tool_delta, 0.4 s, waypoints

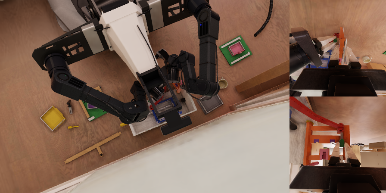R 111 1381 323, 58 69 43, -58 -2 82, 13. L 140 1341 338, 1 100 -1, 83 0 56, 17. Camera 1494, 0 99 15, 100 0 0

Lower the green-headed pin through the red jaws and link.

R506500506499501500487 L500500500500500500487
